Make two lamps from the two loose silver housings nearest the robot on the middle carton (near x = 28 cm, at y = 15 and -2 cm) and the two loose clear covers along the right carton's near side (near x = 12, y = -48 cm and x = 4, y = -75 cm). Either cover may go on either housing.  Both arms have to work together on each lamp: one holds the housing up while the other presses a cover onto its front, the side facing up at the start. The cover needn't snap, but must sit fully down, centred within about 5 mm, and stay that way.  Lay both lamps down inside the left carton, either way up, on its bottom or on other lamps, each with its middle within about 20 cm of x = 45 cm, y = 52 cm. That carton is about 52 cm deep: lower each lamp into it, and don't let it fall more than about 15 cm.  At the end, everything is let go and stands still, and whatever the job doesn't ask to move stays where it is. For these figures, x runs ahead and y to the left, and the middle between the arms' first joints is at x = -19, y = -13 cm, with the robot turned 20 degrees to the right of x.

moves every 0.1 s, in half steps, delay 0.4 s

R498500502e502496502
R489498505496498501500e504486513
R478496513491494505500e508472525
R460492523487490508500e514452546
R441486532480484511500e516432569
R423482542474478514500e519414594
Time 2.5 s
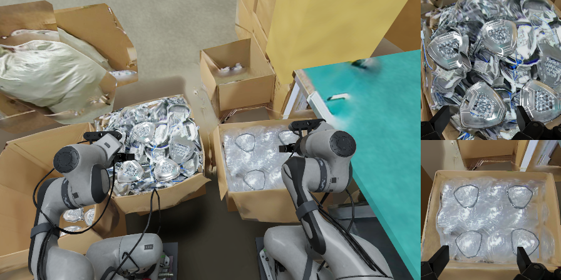C556 R578701373498587550600498508088e575656222 L400700363497587549600501504089e426656213

R406482551469474516500e515402619
R388484563465470519500e512394645
R371488570461466521500e506394669
R352494576458462522500e497398690
R333502579456458522500e488408708
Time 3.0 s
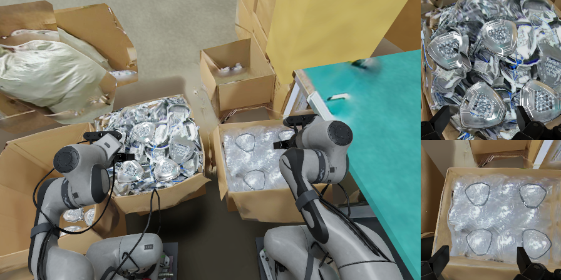C556 R568700377488590542599506515088e577648231 L400700363497587549600501504089e426656213

R315510579456454524500e474424723
R297518576454452526500e463442733
R286526568454452528500e448464739
R277534561455450530500e436488737
R271542548457450532500e423510731
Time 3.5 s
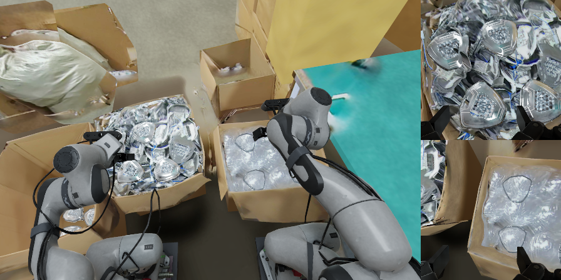C556 R538701387466593513590528534088e577633262 L400700363497587549600501504089e426656213

R271548534457450532500e414532722
R275552520459452535500e410554707
R283554507459454535500e406570693
R294556497463456533500e403584672
R314556488465460531500e404594650
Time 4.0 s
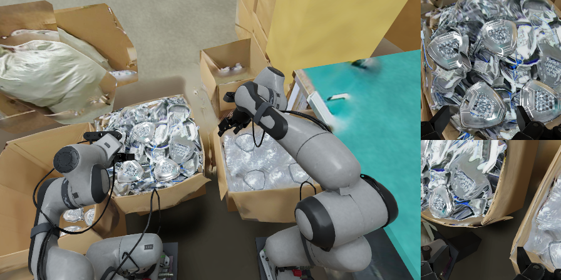C556 R497710393451584477571554546088e567631297 L400700363497587549600501504089e426656213

R333552482469464530500e409598628
R354546477472468528500e416598607
R376538476476472527500e427592589
R400528478479476523500e439582570
R426516483483480520500e454568554
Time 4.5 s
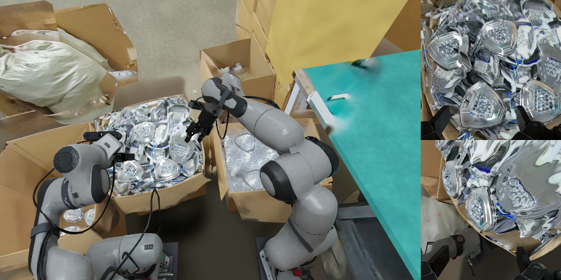C556 R461723388446565447548576544088e552642323 L400700363497587549600501504089e426656213

R451504493490486515500e468550538
R472492500494490511500e482532524
R487484504497494508500
R493480505497496506500
R495480503499496506500
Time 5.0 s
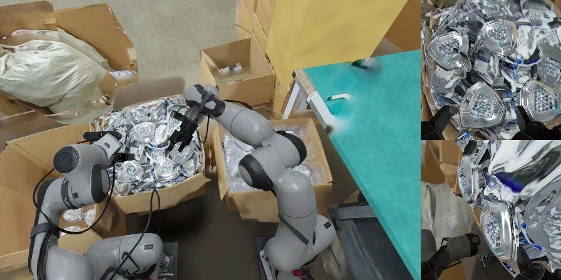C556 R445731383446553434534585540088e542653334 L400700363497587549600501504089e426656213

R498482502497496506500
R498484502497496506500
R500488502
R501494504
R501498504
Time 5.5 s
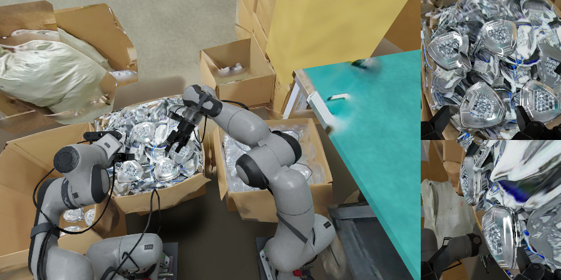C556 R444730384447551433532586540088e540656336 L400700363497587549600501504089e426656213

hold
hold
hold
hold
hold
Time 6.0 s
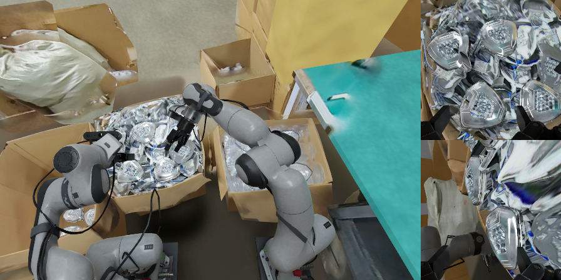C556 R444729384446550432530587540088e540657337 L400700363497587549600501504089e426656213

R499528494500502500476
R495558489500502500476
R495558489500502498478
R493572491502502498488
R491574495
R491558495
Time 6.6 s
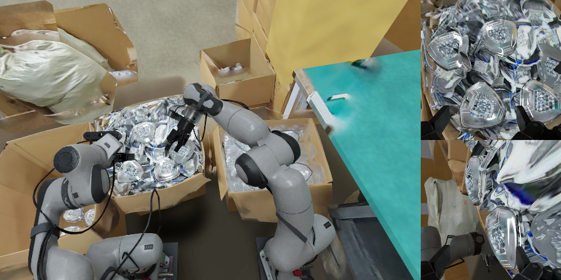C556 R444731384447549431530587539071e540658338 L400700363497587549600501504089e426656213

R491548495
R491550493
R484552484
R477554475505504497500
R476554470505504497500
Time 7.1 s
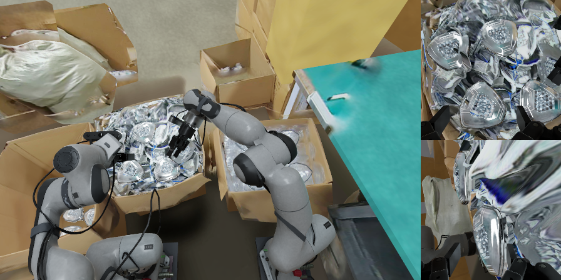C556 R444738383447548430529588539064e539660339 L400700363497587549600501504089e426656213

R500500500500500500500
R500500500
R504500503
hold
hold
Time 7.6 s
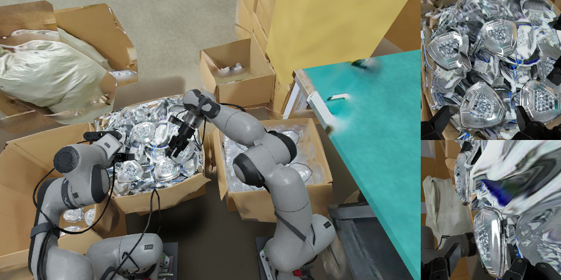C556 R443738383446548431528588538064e539660339 L400700363497587549600501504089e426656213

hold
R506490499500506498500
R508476497500512498500
R513462494500524498500
R516450488500534498500
R523456483501544494500
R528464476501552492500
R533476470501556492500
R537486467499554492500
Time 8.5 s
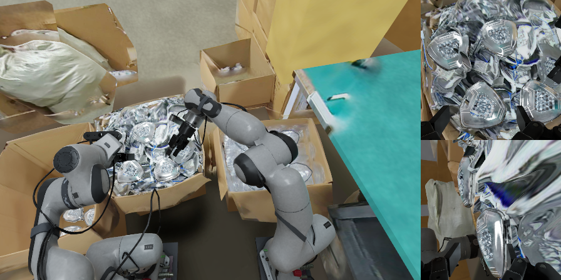C556 R443734385440547435530588536064e541655335 L400700363497587549600501504089e426656213

R533494466499542492500
R533498466499540490500
R529500470499540490500
R526500471499540490500
R526498471499538492500
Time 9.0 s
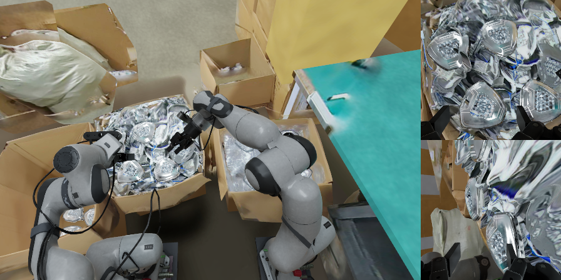C556 R446729384425547453538588527064e548643324 L400700363497587549600501504089e426656213

R528496474499538492500
R526498475499528492500
R521500477499520492500
R517502480499514492500
R512504486499510494500
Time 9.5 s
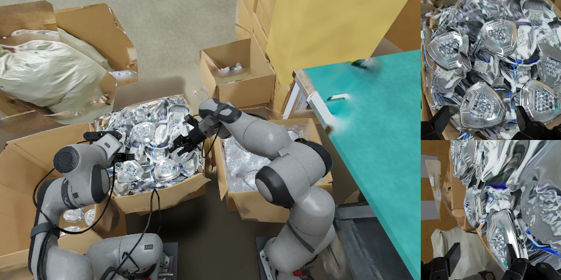C556 R448728383419548467543588520064e552637316 L400700363497587549600501504089e426656213

R510504487499508494500
R508506489499508494500
R508502489499508494500
R505500491
R505496495
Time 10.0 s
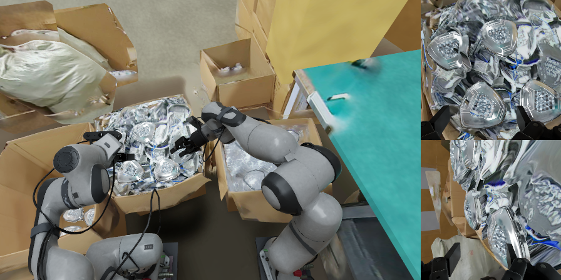C556 R449728381418549471545587517064e555635311 L400700363497587549600501504089e426656213

R502498498
hold
R499502504
R497504504
R497502504
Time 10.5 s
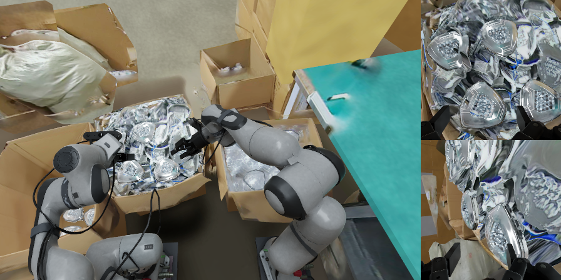C556 R450728379418551474548586515064e556634309 L400700363497587549600501504089e426656213

R497502504
R497502504
R497502504
R497502504
R497502504
R497502504
R497502504
R497502504
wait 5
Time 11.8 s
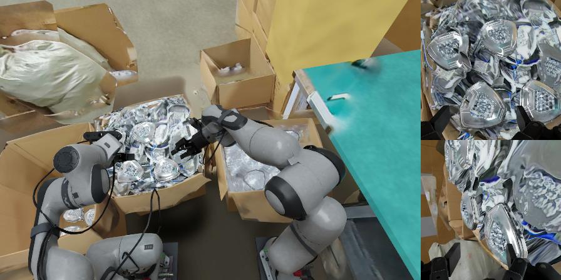C556 R450728380418551474549586515064e556634309 L400700363497587549600501504089e426656213

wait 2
R497528493
R491558491
R491562491
R491574493
R493576495
R494556497
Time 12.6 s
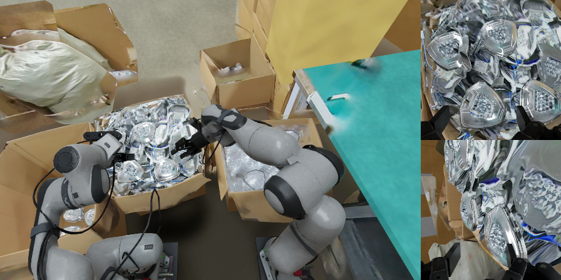C556 R450731380418550473548586515064e554635311 L400700363497587549600501504089e426656213

R494544499
R492534499
R480524497506500501500
R473518494506500501500
R469512493
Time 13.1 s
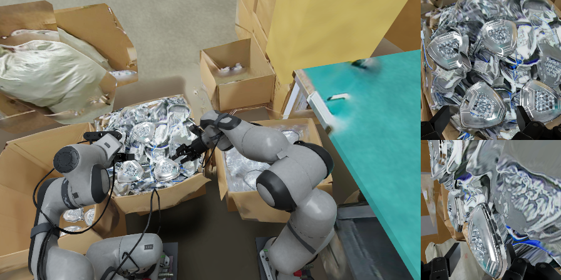C556 R449742379418550472548587514064e551637315 L400700363497587549600501504089e426656213

R469510493
R472506496
R474506496
R478506499
R478506499
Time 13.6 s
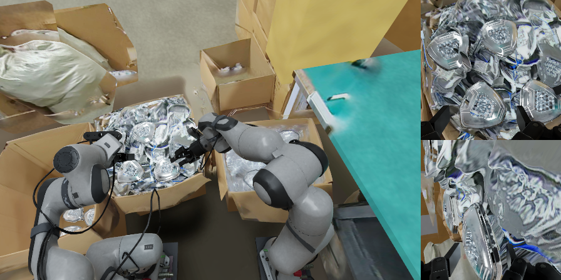C556 R445744377418549472547587514064e549639316 L400700363497587549600501504089e426656213

R478506499
R482506499
R488506500
R492506501
R495506503
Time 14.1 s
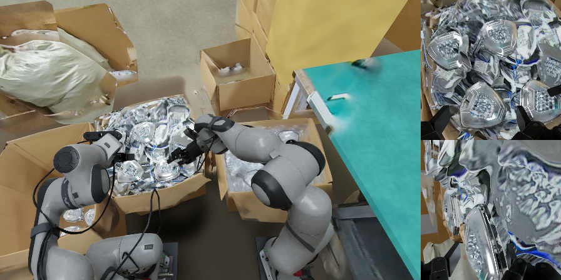C556 R442744376418549472547587515064e548639317 L400700363497587549600501504089e426656213

R495506503
R495506503
R496504501
R496502499
hold
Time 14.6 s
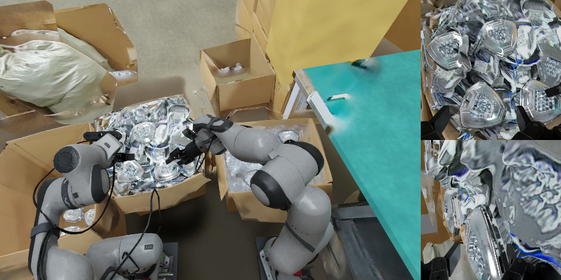C556 R441744376418549472547587515064e547639317 L400700363497587549600501504089e426656213

hold
hold
hold
hold
hold
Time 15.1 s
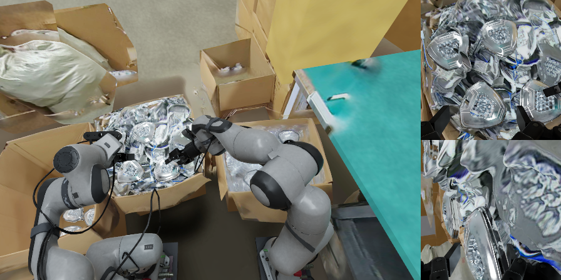C556 R440745376418550473548587516064e547639317 L400700363497587549600501504089e426656213

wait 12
R502502498500500500460
R502502498500500500460
R502502498500500500460
R500498500500500500460
R496496499500500500460
R496494499500500500468
R498498500500500498473
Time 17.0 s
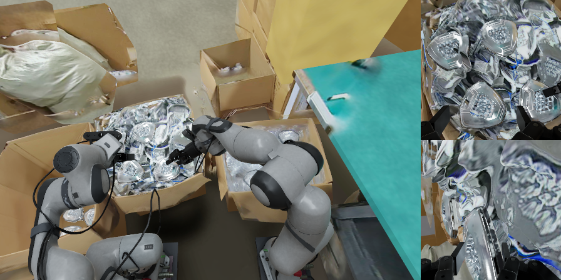C556 R441746376418550473548586516042e547639317 L400700363497587549600501504089e426656213

R502504498500500498475
R505508497498500498476
R505510497498500498477
R505510497498500498477
R505510497
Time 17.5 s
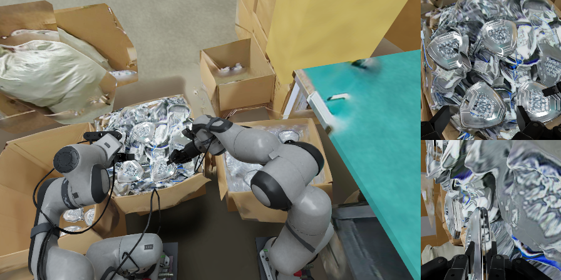C556 R440744377417549474547587516023e548639316 L400700363497587549600501504089e425656214

R505510497
R505510497
R505510497
R505510497
R505510497
R505510497
R505510497
R505510497
R505510497
R505510497
R505510497
R505496497 L506490517502502498500
R505484497 L513480534504504499500
R505460497 L522466560507508497500
R507438497 L533454579507510493500
R507432497499500496479 L533456577507510493500
R516420504498504500480 L535454584505510493500
R525412512498510502482 L534452588507510493500
R534408517497514504484 L537448594507512491500
R533428511495512503485 L530458575505510493500
